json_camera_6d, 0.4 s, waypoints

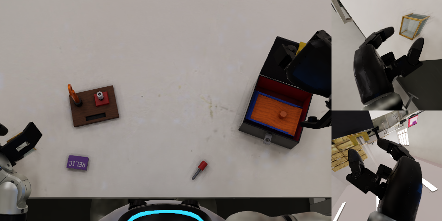R 267 -101 718, 29 -46 84, -92 -38 11, 50, tips 2 54 133, 0 114 129, -40 44 61. L -344 75 844, 21 18 96, 58 77 -27, 58, tips -6 -52 133, -7 -119 135, -41 -42 56. Camera 874, -1 -34 -94
{"right": {"position": [0.267, -0.101, 0.718], "rotation": [-0.267, 0.805, 0.530, -0.920, -0.377, 0.108], "gripper": 0.050, "thumb": [0.002, 0.054, 0.133], "index": [0.000, 0.114, 0.129], "middle": [-0.040, 0.044, 0.061]}, "left": {"position": [-0.344, 0.075, 0.844], "rotation": [0.787, -0.614, -0.055, 0.580, 0.768, -0.272], "gripper": 0.058, "thumb": [-0.006, -0.052, 0.133], "index": [-0.007, -0.119, 0.135], "middle": [-0.041, -0.042, 0.056]}}

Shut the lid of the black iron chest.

{"right": {"position": [0.276, -0.110, 0.744], "rotation": [-0.256, 0.814, 0.521, -0.922, -0.367, 0.121], "gripper": 0.049, "thumb": [0.002, 0.054, 0.133], "index": [0.000, 0.114, 0.129], "middle": [-0.040, 0.044, 0.061]}, "left": {"position": [-0.344, 0.075, 0.844], "rotation": [0.787, -0.615, -0.055, 0.580, 0.768, -0.272], "gripper": 0.054, "thumb": [-0.006, -0.052, 0.133], "index": [-0.007, -0.120, 0.135], "middle": [-0.041, -0.042, 0.056]}}
